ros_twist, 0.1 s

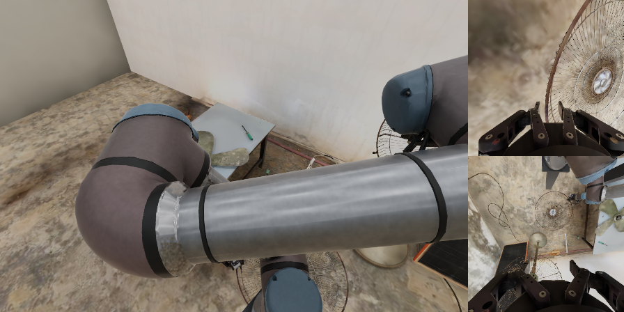R 368 -360 1234, 45 1 -89, 0 100 1, 88. L 178 25 104, 4 -41 -91, 71 -63 32, 45. Camera -160 -294 1580, 48 50 -72, 72 -70 0

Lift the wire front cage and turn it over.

right_twist: {linear: {x: 0.000, y: 0.000, z: 0.000}, angular: {x: 0.00, y: 0.00, z: 0.00}}
right_gripper: {position: 0.088}
left_twist: {linear: {x: 0.002, y: -0.008, z: -0.019}, angular: {x: 0.00, y: 0.00, z: 0.00}}
left_gripper: {position: 0.045}
